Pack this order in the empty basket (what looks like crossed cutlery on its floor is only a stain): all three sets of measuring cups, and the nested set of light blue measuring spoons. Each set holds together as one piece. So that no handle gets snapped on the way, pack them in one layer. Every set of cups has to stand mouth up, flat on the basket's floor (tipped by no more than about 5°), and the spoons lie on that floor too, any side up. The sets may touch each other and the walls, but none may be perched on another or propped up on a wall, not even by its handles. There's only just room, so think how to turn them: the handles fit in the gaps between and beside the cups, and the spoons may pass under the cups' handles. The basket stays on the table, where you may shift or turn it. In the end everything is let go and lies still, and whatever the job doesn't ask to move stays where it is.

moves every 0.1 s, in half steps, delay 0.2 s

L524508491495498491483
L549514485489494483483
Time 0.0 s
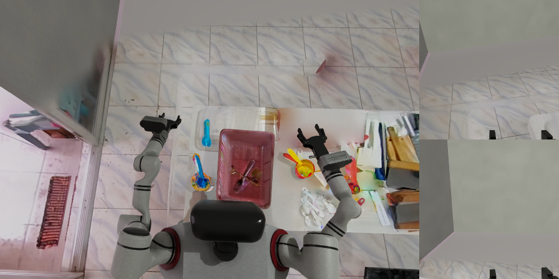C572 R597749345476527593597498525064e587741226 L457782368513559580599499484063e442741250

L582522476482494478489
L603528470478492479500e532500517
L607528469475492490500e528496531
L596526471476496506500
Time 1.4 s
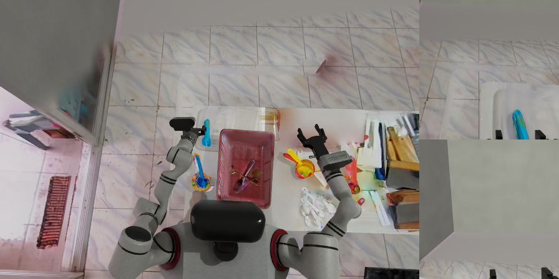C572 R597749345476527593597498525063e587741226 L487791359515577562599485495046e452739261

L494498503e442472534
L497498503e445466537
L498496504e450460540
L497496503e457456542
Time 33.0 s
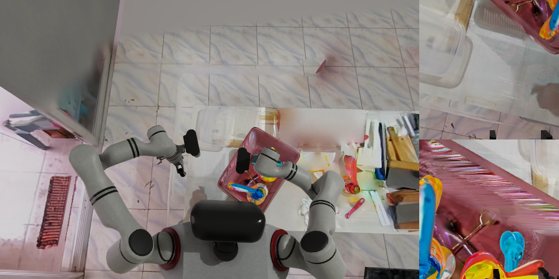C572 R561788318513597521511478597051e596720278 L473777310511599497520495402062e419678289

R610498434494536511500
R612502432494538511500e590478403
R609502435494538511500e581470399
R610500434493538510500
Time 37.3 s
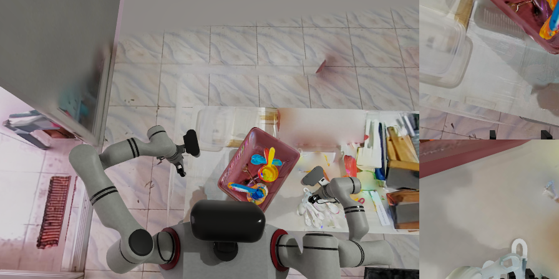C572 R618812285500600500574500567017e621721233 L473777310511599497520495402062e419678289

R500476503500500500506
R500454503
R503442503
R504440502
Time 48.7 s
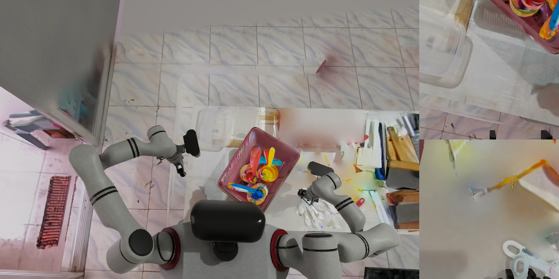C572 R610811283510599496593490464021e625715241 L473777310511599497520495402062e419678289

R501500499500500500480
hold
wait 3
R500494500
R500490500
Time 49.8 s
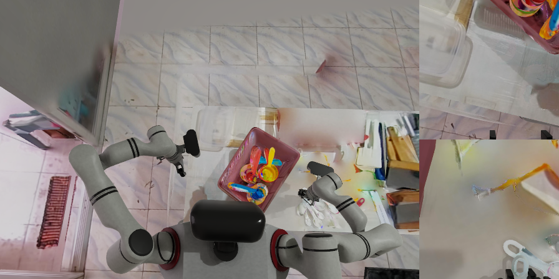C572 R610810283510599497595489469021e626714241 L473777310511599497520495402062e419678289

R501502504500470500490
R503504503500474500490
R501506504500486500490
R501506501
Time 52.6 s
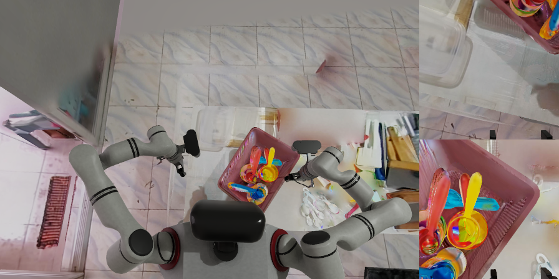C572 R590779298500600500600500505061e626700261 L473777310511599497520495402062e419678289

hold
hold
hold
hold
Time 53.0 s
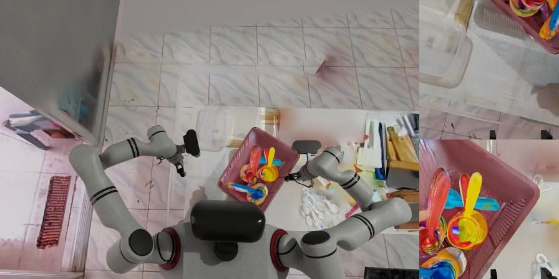C572 R590779298500600500600500505061e626701262 L473777310511599497520495402062e419678289

hold
hold
hold
hold
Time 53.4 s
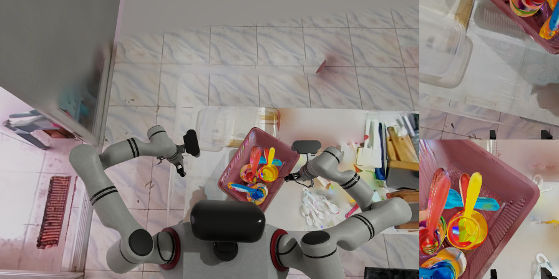C572 R590779298500600500600500505061e626701262 L473777310511599497520495402062e419678289

done
